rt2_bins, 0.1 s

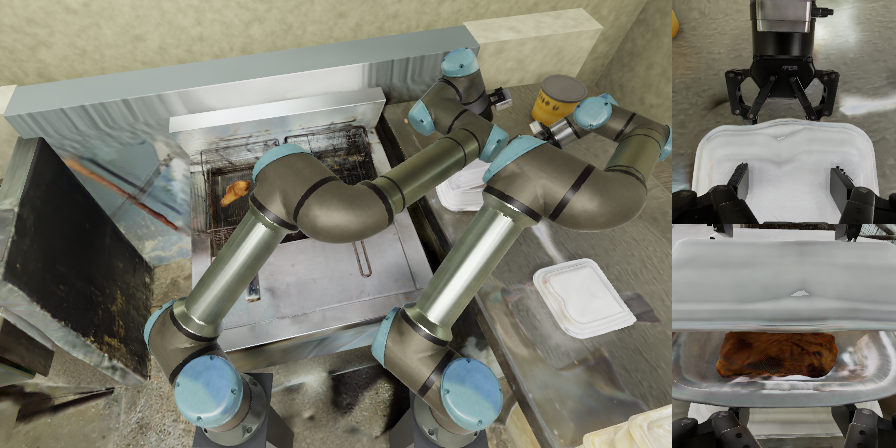R 662 -486 100, -6 70 -71, 100 8 0, 69. L 651 -417 204, 3 -50 -87, -100 -7 1, 69. Camera -150 -7 982, 57 2 -82, 1 -100 -1

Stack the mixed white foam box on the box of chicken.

0 128 128 128 128 128 128 55 128 127 126 128 128 128 55
